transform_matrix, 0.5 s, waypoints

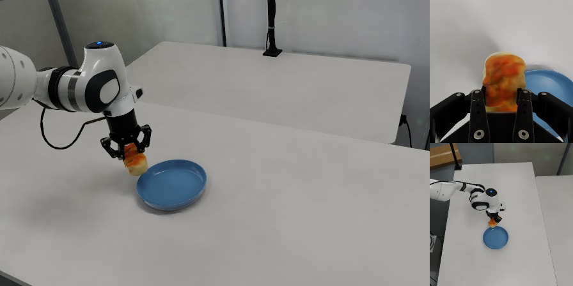R 606 116 81, 1 0 -100, 81 -58 1, 42. Camera -23 -612 761, 67 47 -57, 52 -85 -10
matrix: 0.581 0.813 0.013 0.606 0.814 -0.582 0.001 0.116 0.009 0.010 -1.000 0.081; gripper: 0.042

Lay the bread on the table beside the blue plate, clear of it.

matrix: 0.586 0.810 -0.002 0.620 0.810 -0.586 0.000 0.187 -0.001 -0.002 -1.000 0.076; gripper: 0.002
